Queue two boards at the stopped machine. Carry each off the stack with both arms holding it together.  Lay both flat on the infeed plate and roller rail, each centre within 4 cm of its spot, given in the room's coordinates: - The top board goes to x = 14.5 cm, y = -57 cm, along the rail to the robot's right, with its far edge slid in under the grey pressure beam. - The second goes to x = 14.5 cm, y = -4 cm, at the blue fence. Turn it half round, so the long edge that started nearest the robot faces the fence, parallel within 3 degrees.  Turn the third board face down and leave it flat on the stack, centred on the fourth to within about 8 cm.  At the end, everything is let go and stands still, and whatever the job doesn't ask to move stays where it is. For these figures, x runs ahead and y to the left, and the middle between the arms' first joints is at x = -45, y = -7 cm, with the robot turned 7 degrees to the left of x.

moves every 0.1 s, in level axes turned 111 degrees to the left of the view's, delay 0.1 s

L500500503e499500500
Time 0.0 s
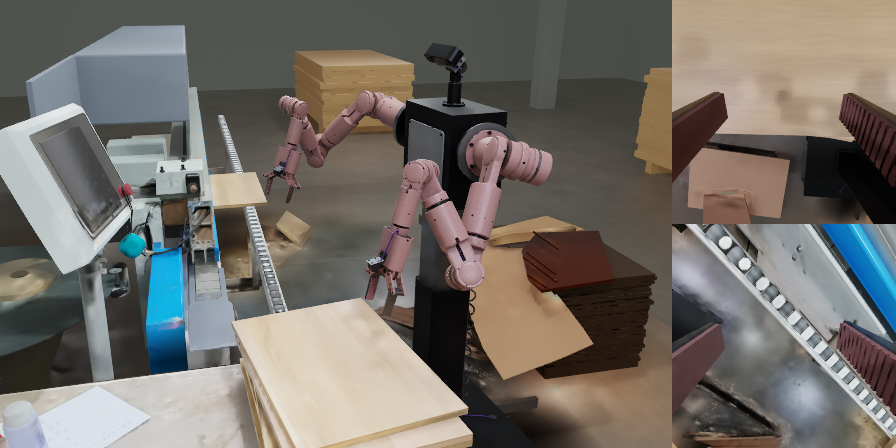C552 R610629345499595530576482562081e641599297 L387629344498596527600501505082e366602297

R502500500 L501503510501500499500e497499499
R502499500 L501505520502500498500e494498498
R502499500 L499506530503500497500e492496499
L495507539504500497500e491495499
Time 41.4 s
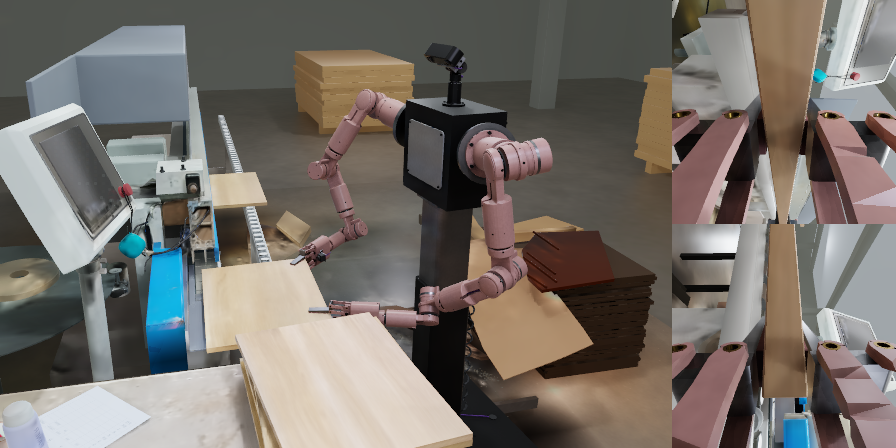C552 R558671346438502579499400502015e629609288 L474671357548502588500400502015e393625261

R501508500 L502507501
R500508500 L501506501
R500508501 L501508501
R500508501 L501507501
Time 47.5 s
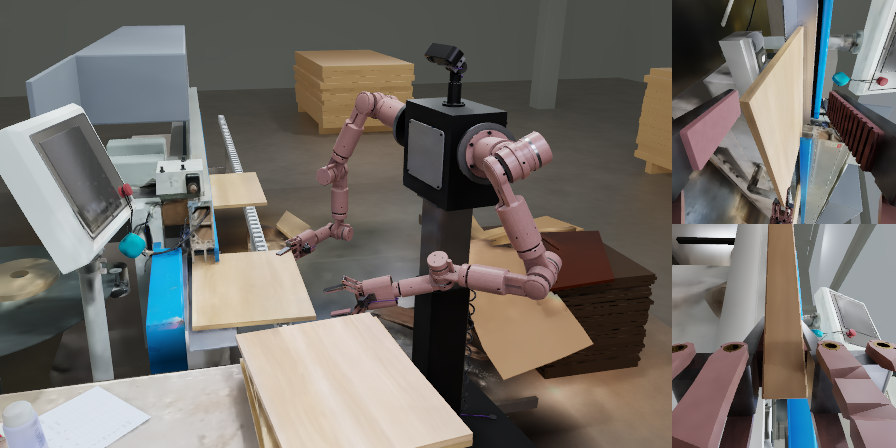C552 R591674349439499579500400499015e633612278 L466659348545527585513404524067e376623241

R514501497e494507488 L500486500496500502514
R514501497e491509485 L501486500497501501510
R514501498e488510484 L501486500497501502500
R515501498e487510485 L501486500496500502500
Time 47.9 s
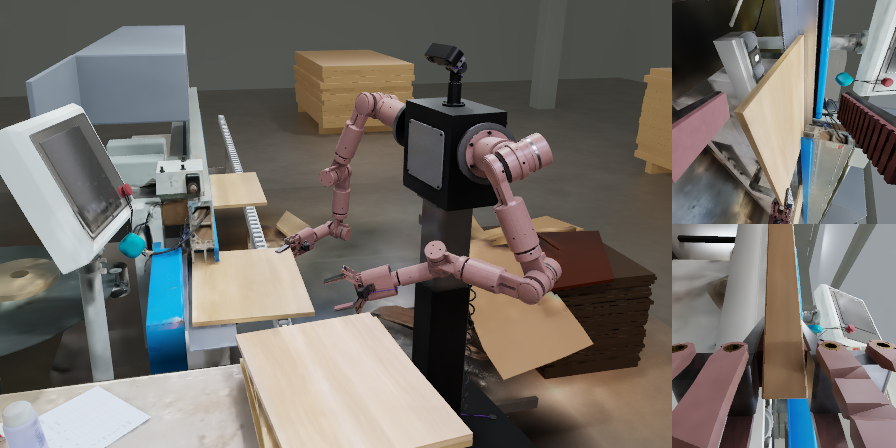C552 R597674348439499579500400499015e632614274 L466654348545533583516406530080e372622248

R514501498e489508489 L501487500497500501500
R509502499500501500530e492505497 L501492500
R502502500501500500530e496502503 L501497500
R500501500500499501525
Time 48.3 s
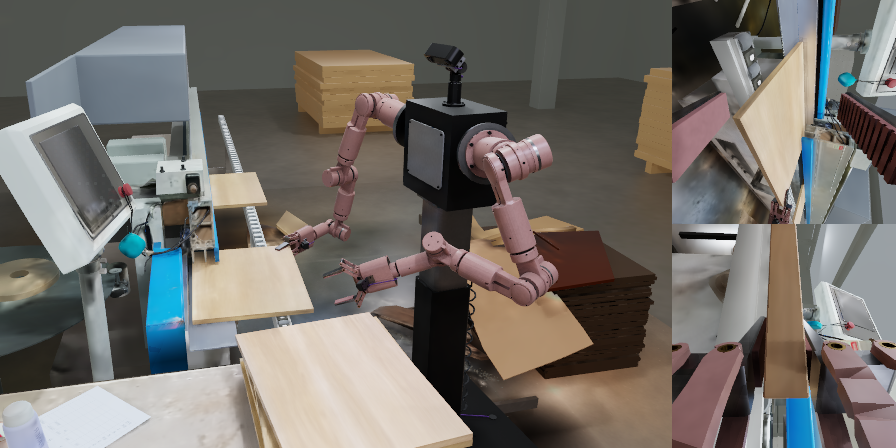C552 R601674348439500579498400498028e630616269 L466650348544537582517407533080e371622252

R501501500500499502507
Re496502503
Re495502503
Re495502503
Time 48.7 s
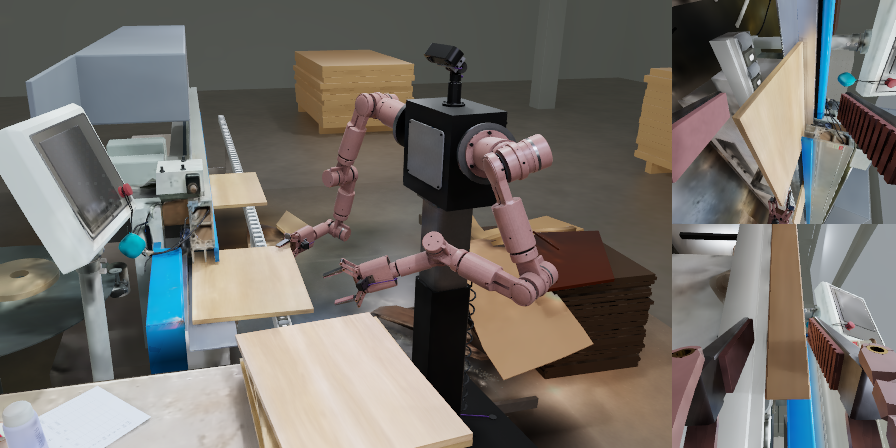C552 R601674348439500579499400499043e629616269 L466650348544537582517407533080e371622252

R497501499500505501500e488505500
R494502499502509502500e500497511
R496502498500508500500e540476535
R498498500499509500500e555469544
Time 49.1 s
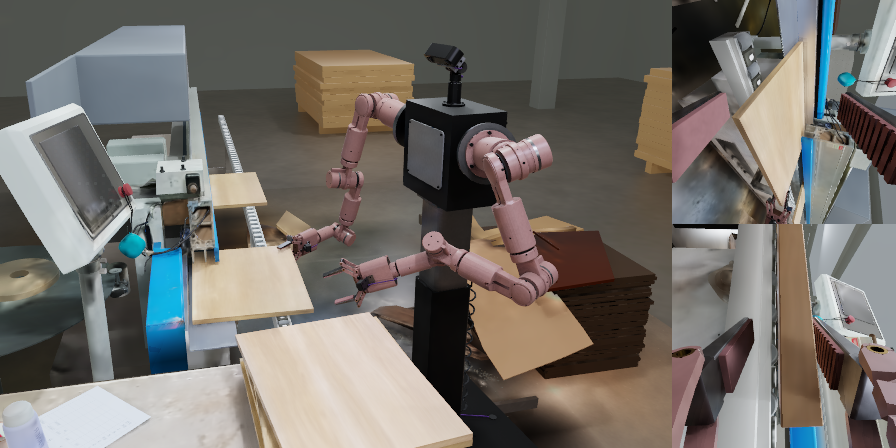C552 R599675347444498583500400497043e619619267 L466650348544537582517407533080e371622252

R497503498497514500500e567466542
R491505497496517503500e580465534
R489502498498515502500e602467517
R488500499499510500500e617470509
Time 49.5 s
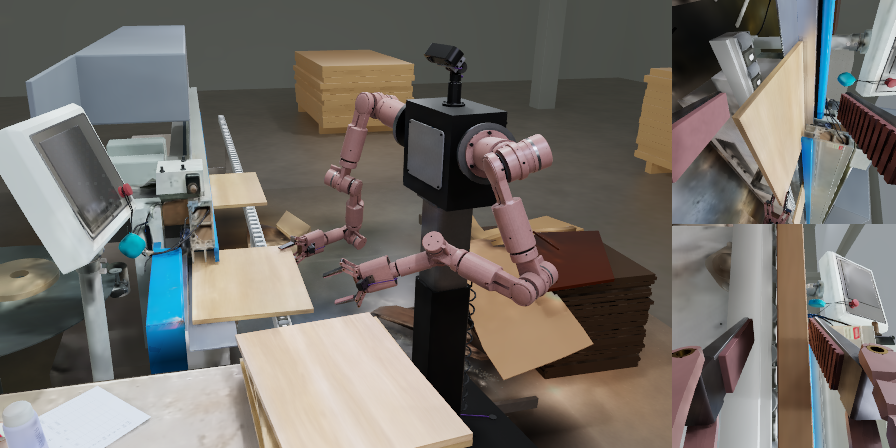C552 R597675346460500592499400500043e602619275 L466650348544537582517407533080e371622252

R486500501500507501500e627474504
R486500502500506501500e633478499
R486500501500506500500e635481498
R491500501500504500500e642483496
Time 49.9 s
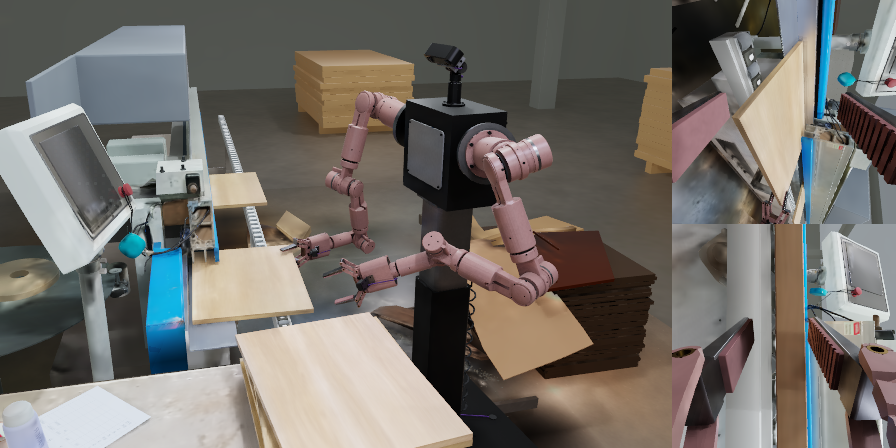C552 R592675347471500596500400500043e593618278 L466650348544537582517407533080e371622252

R492500501e646486494
R489500502500502500500e644488493
R486500503500503500500e642490493
R486500503500503500500e642493492
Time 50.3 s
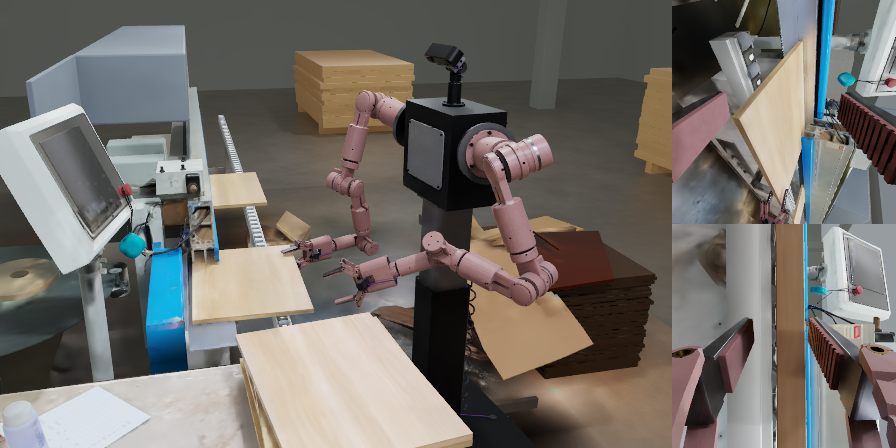C552 R587675347474500597500400500043e589617279 L466650348544537582517407533080e371622252

R486500502500503500500e642496490
R490499501e645498489
R490499502500502501500e645501489
R487500503500503500500e642503487
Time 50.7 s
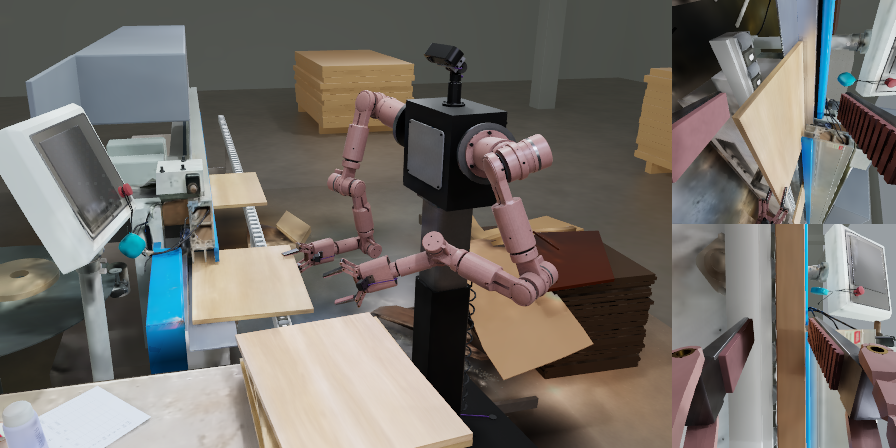C552 R582675348478501598500400501043e585615280 L466650348544537582517407533080e371622252

R485500502e640505486
R486500502500502500500e640508485
R486500502500503501500e637511485
R490499502e639512485
